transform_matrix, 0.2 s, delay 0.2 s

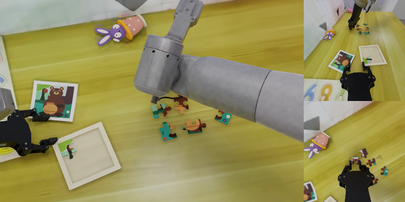R 542 -71 24, 36 -20 -91, -50 -87 -1, 27. L 476 203 20, 17 -81 -57, -98 -20 -1, 46. Camera 120 54 886, 40 -8 -91, -19 -98 0
right matrix: 0.787 -0.499 0.363 0.542 -0.455 -0.867 -0.203 -0.071 0.416 -0.006 -0.909 0.024; gripper: 0.027
left matrix: 0.105 -0.980 0.169 0.476 -0.556 -0.198 -0.807 0.203 0.825 -0.009 -0.566 0.020; gripper: 0.046

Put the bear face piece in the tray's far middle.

right matrix: 0.797 -0.474 0.374 0.541 -0.433 -0.881 -0.192 -0.066 0.420 -0.009 -0.908 0.030; gripper: 0.022
left matrix: 0.103 -0.980 0.168 0.475 -0.557 -0.197 -0.807 0.203 0.824 -0.011 -0.566 0.020; gripper: 0.045
